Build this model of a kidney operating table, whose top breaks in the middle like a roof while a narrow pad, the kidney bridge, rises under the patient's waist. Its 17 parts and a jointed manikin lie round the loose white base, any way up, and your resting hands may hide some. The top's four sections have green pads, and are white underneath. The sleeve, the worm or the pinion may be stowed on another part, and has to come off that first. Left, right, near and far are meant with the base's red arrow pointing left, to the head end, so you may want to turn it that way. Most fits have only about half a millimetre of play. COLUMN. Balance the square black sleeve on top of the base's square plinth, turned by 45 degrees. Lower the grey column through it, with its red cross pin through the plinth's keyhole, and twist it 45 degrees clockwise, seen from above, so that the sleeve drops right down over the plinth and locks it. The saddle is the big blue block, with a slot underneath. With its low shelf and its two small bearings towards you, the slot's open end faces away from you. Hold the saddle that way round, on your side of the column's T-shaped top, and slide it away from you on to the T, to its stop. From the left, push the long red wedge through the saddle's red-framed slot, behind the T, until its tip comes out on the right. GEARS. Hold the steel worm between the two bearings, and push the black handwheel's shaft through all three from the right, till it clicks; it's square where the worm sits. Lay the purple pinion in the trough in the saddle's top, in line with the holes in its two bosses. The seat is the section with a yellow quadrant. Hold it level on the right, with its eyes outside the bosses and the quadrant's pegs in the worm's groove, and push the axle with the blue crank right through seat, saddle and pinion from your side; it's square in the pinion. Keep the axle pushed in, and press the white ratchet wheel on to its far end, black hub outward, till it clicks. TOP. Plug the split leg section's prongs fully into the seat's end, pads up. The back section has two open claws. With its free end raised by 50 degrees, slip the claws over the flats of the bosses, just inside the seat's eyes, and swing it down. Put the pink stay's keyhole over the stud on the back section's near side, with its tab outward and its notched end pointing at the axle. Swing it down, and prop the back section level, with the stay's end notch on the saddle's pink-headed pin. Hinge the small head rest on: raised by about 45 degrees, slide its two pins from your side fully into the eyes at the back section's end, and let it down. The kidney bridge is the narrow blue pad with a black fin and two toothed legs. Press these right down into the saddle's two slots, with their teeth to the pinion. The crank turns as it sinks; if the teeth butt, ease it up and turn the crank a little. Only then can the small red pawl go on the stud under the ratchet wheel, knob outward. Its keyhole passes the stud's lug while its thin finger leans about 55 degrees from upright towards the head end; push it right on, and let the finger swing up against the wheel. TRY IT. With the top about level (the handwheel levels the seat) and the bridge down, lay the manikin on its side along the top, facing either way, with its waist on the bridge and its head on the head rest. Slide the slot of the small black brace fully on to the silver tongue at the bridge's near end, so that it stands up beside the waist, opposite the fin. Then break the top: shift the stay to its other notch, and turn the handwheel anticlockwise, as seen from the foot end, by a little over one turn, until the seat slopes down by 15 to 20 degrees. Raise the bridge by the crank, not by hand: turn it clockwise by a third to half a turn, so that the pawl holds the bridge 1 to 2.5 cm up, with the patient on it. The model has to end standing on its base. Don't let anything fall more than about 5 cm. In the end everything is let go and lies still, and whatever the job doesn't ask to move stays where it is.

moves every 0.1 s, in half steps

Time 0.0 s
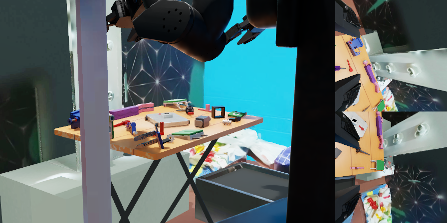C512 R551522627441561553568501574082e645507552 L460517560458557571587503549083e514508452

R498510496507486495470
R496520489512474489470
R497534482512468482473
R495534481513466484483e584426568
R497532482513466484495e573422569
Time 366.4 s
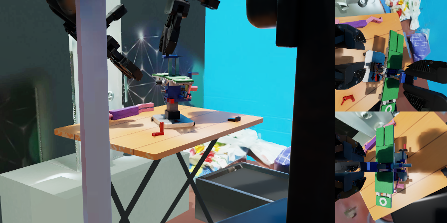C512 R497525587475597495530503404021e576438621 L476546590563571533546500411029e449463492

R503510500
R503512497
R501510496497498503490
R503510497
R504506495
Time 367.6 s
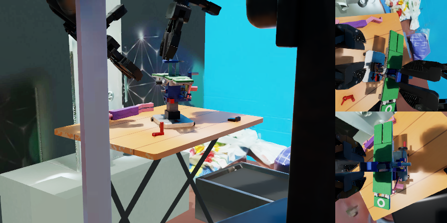C512 R498529586473596493530501405021e578441622 L476546590563571533546500411029e449463492

R502512501
R500512500
R500512500
R500512500
R500506500
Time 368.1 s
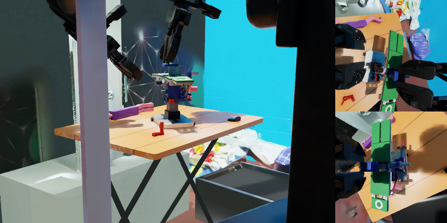C512 R498532586473596493530502405021e578443622 L476546590563571533546500411029e449463492

hold
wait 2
R500508500
R500512500
R500514500
R500512500
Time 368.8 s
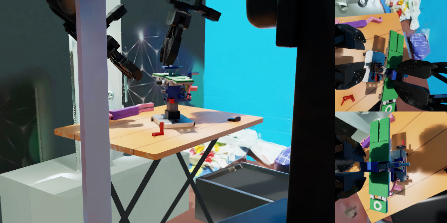C512 R498534586473596493530501405021e578444622 L476546590563571533546500411029e449463492

R500514500
R500514500
R500514500
R500514500
R500514500
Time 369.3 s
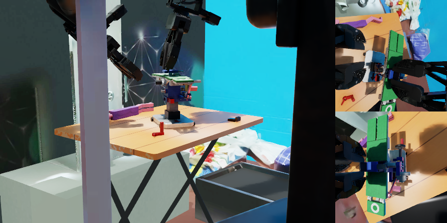C512 R498537586473596493530501405021e578446622 L476546590563571533546500411029e449463492

R500512500
R500512500
R500512500
R500512500
R500512500
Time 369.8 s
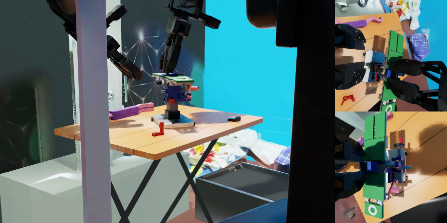C512 R498540586473596493530501405021e578447621 L476546590563571533546500411029e449463492

R500510500
R500508500
R500504500
hold
hold
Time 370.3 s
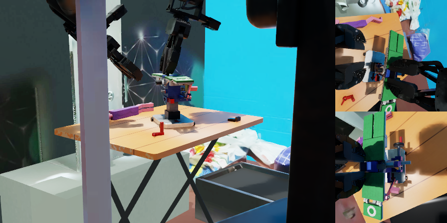C512 R498541586473596493530501405021e578448621 L476546590563571533546500411029e449463492

hold
R500500500
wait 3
R500498500 L493498479507510511515
L487498459511518522515
R500498500500500500514 L480496448513522526512
R500498500500500500514 L482494449513524526505
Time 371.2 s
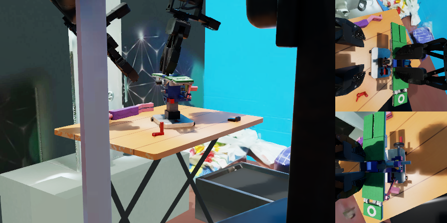C512 R498541586473596493530501405025e578448621 L474545582556577531534513407043e448460486

R504482501500500500513 L485496452513524526500
R510466503500500500507 L488498454513524526500
R509456505 L493500458513524526500
R509456505 L497502462513524526500
R503472503 L502504463514524524500
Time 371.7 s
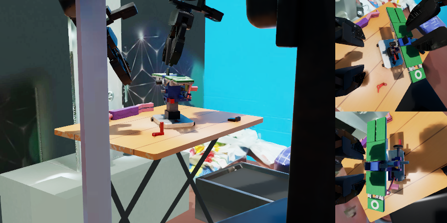C512 R500533587473596493530501405034e580444623 L472546572544585530508529405044e447456476

R499488502 L503504464514524524500
L505506465513522526500
L507506469513522526500
L509508469513524526500
L509510469513524526500
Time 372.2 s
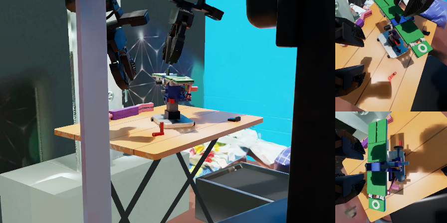C512 R500533587473596493530501405034e580443623 L473548564530590533480539410044e448454467

L514510470512524523500
L514512470512524523500
L517514470511524524500
L518514471511522524500
L518514474512522523500
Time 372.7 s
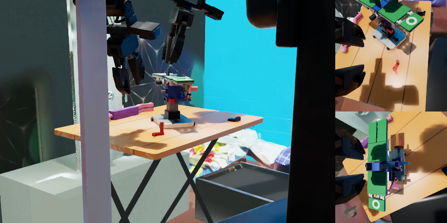C512 R500533587473596493530501405034e580443623 L476550559518591538455542421044e449453461

L520516472511524524500
L521516474513524526500
L523516475514524524500e514508470
L524518473512522523500
L524516476511522524500
